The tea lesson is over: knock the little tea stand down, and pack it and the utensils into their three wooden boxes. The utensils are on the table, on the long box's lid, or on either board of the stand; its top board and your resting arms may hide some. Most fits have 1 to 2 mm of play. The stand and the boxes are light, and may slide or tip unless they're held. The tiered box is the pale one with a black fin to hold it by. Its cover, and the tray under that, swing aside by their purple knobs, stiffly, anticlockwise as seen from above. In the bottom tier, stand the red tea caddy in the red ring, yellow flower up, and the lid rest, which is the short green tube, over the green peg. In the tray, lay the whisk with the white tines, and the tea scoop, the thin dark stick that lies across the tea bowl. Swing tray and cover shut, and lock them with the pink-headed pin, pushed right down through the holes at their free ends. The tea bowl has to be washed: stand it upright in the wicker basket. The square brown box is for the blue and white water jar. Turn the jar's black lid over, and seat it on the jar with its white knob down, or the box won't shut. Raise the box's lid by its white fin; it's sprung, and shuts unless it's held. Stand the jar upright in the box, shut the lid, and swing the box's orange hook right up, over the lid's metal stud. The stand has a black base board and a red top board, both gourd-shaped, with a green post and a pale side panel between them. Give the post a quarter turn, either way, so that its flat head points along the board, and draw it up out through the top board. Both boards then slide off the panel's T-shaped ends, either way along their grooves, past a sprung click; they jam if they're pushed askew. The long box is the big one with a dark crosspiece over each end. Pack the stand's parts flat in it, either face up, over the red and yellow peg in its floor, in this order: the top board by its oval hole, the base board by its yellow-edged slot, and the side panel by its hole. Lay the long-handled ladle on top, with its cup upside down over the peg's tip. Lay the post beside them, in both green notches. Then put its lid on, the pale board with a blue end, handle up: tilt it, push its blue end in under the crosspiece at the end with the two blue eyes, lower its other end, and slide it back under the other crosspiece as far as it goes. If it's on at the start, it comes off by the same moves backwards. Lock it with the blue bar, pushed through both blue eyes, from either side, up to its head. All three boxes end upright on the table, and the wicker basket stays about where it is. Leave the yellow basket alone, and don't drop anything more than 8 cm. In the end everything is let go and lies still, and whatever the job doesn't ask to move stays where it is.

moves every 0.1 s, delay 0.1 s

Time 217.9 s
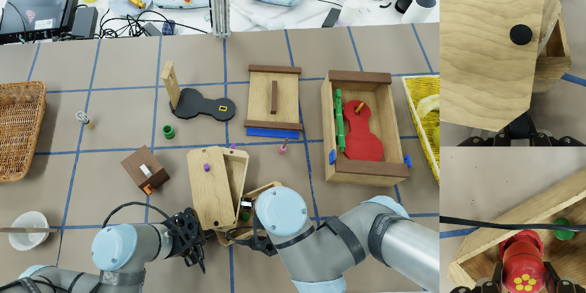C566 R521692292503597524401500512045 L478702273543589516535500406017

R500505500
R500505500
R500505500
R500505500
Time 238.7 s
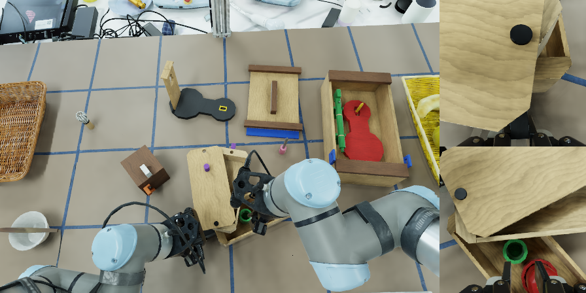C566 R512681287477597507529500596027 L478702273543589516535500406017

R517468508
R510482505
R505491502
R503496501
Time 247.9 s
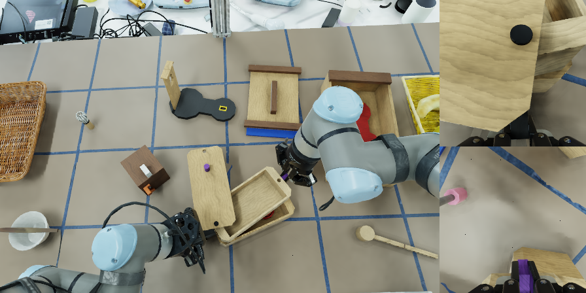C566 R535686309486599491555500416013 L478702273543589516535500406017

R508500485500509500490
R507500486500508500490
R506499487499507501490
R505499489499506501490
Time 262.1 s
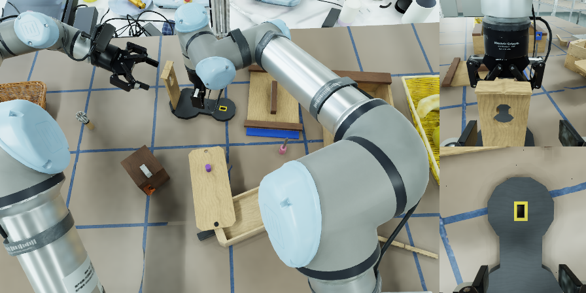C566 R478692378500600500478500402074 L445669382589540479478499403084

L498513510501500497500
L499507505
L499504503
L499502501
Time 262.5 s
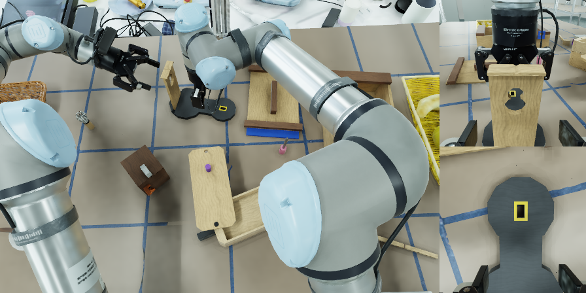C566 R478692378500600500478500402074 L444673385590537479477500403084

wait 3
R500505500 L504502500
R500510500 L509504499
R500510500 L509504499
R500514501 L512505498
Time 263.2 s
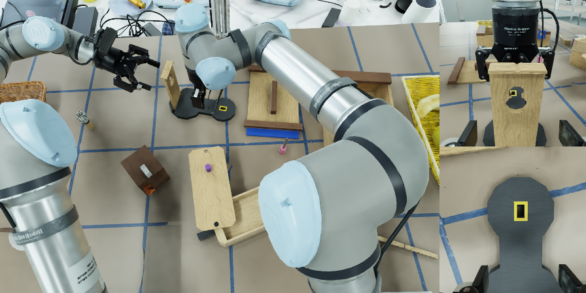C566 R478692378500600500478500402074 L445673386591537479478501403084

R500517500 L513504497
R500516500 L512503497
R500516500 L513503497
R500515500 L513502497
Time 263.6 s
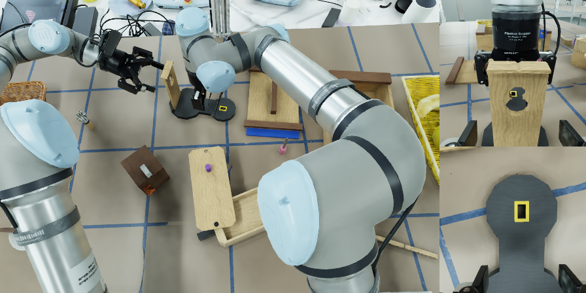C566 R478695378500600500478500402074 L447675385591537479478500403084

R500515500 L512502497
R500515500 L512502497
R500514500 L511502498
R501513500 L510502498
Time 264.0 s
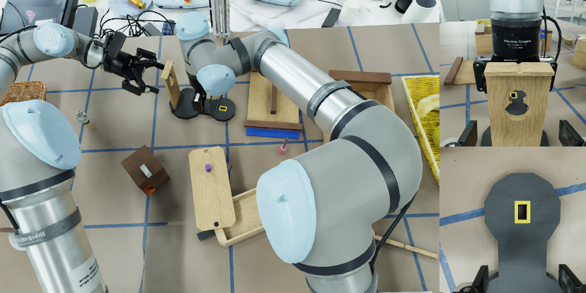C566 R478698378500600500478500402074 L450676384591537479478500403084

R501512500 L509501498
R501511500 L508501498
R501510500 L508501499
R500510500 L507501499
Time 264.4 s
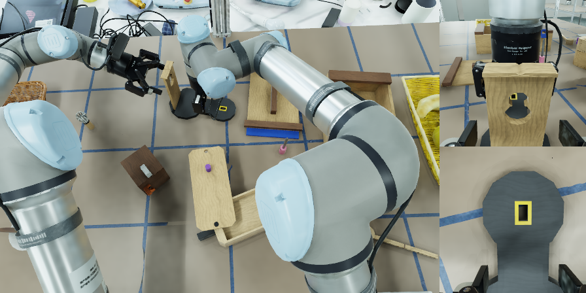C566 R478700378500600500478500402074 L452677384591537479478500403084

R500509500 L507500499
R500509500 L506500499
R500508500 L506500499
R500508499 L505500499
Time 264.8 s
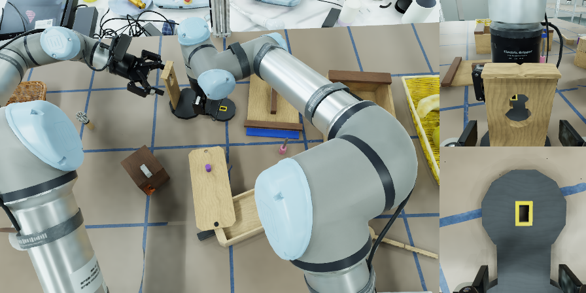C566 R478701378500600500478500402074 L453677384591537479478500403084

R500507499 L505500499
R500507499 L505500499
R500507500 L505500499
R500507500 L505499499
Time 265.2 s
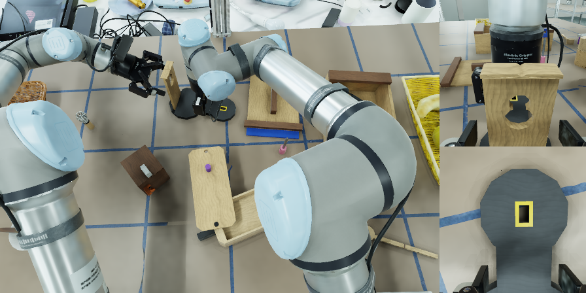C566 R478702378500600500478500402074 L454678383591537479478500403084

R500507500 L504499499
R500506500 L504499499
R500505500 L503499499
R501503499500500500460 L501498500500500500460
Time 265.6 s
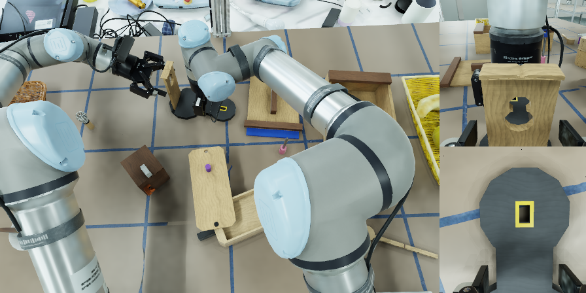C566 R478703379500600500478500402074 L455678383591537479478500403084

R501502499500500500460 L500497500500500500460
R501501499500500500460 L500497500500500500460
L500497500
R500500500500500500460 L500497501500500500460
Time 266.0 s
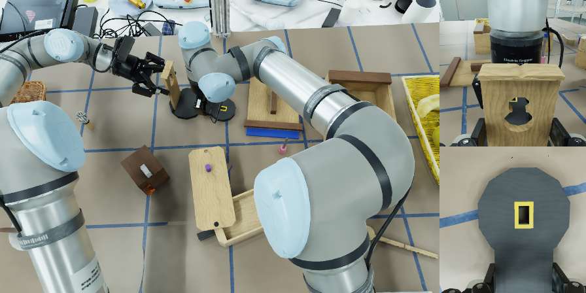C566 R478704378500600500478500402057 L455678383591537479478500403066

R500500500500500500460 L500498501500500500460
R500499500500500500460 L500497501500500500460
R500498500500500500460 L500496501500500500460
R500498500 L500497500
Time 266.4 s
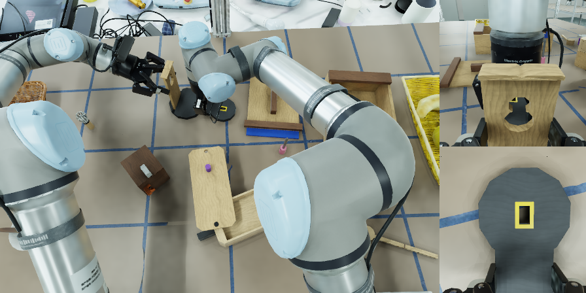C566 R478704378500600500478500402056 L455678383591537479478500403064

L500497500
L500498500
L500498500
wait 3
R499500497 L501499504
R498500493 L502499508
R497500489 L503499512
R497501485 L504501514
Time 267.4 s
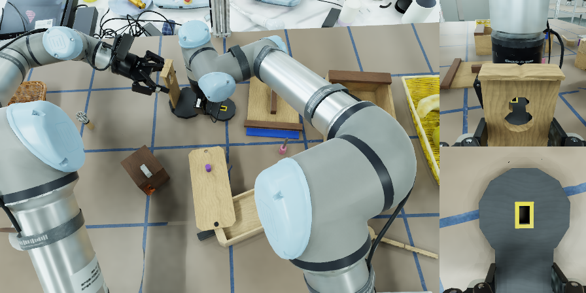C566 R478703378500600500478500402056 L455677384591537479478500403064

R496502484 L504502515
R495502484 L504502515
R496502485 L504502513
R500500500 L500500500
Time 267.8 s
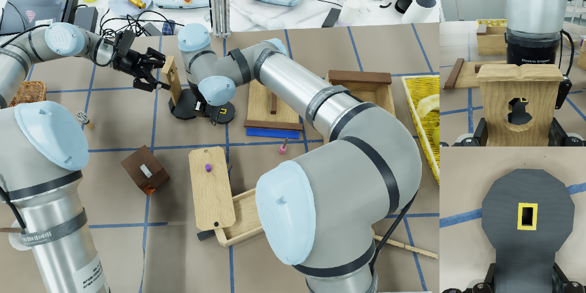C566 R478703376500600501478501403058 L456677387591537479477500403065

R500500500 L500500500
hold
R500500503 L499500498
R501501502
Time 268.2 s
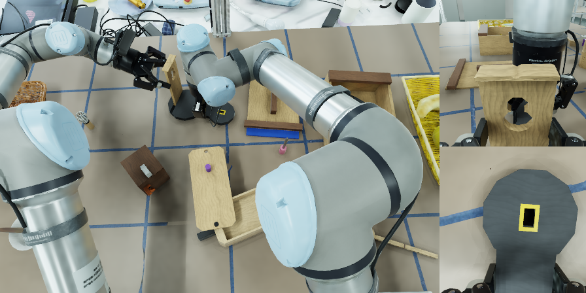C566 R478702375500600500478500402058 L456676387591537479478500403065

R500502501
R500502501
R500502500
hold
R501502501
R501502501
R501502502
R501502501
R501502501
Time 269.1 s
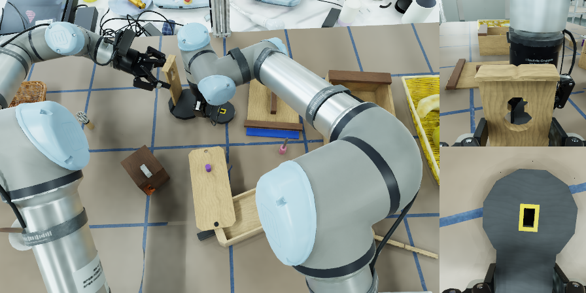C566 R478702376500600500478500402058 L456676387591537479478500403064

R501502500
R500502500
R500502500
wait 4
R499502496 L501500503
R498502493501501500490 L502500505
R498502491 L502500508
R497501488 L503500509
R497500488 L503500509
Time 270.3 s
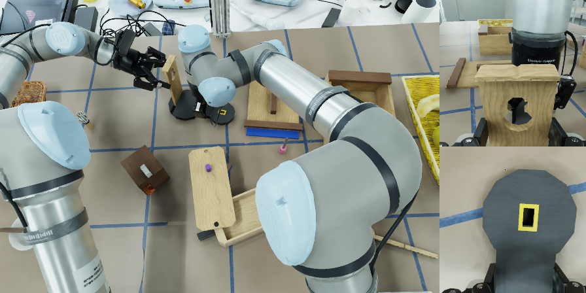C566 R478704375500600501478501403058 L456677388591537479478500403064

R497499489 L503500509
R496500489 L502499509
R496500490 L502499508
R498500492 L503499507
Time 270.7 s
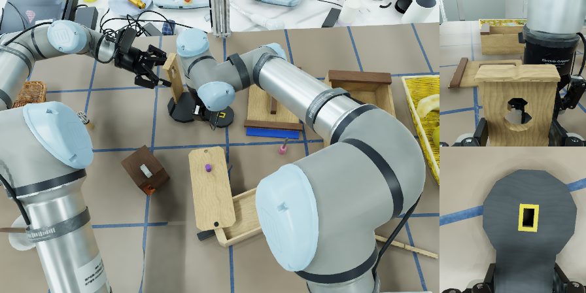C566 R477704373500600501477501403058 L456677390591537479478500403064

R497500491 L503499507
R497500491 L503498507
R500500500 L500500500500500500490
R500500500 L500500500
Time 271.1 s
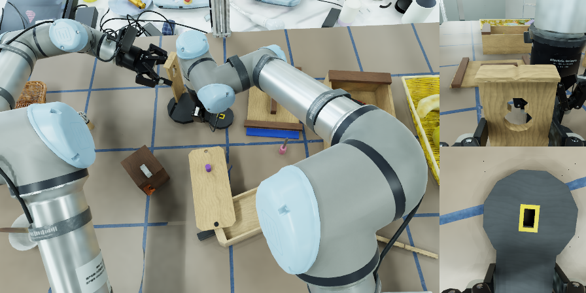C566 R477704372500600501477501403058 L457677391591537479478499403064

hold
hold
hold
hold
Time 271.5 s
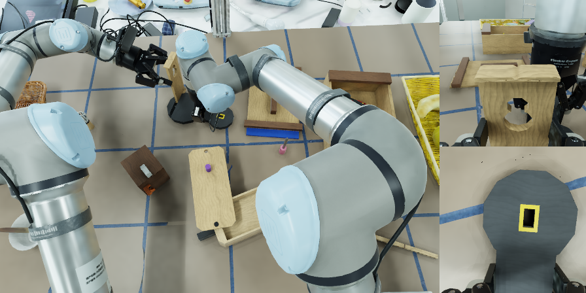C566 R477704372500600501477501403058 L457678391591537479477499403064

hold
R501500501
R501500502
R501500502
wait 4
R499500498 L501500501
R499500496 L501499503
R498500494 L501499504
R498500493 L501499505
R498499491 L501499505
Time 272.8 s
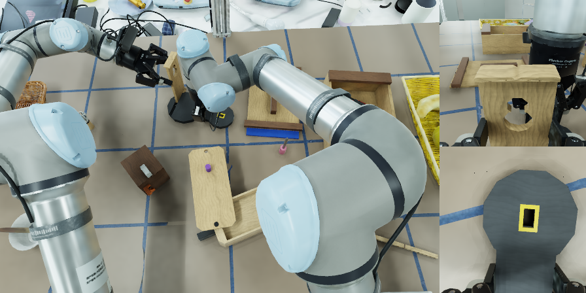C566 R477704372500600501477501403058 L457678391590537478477499403064

R497499491 L501499506
R496500490 L501498506
R500500500 L500500500500500500490
R500500500 L500500500
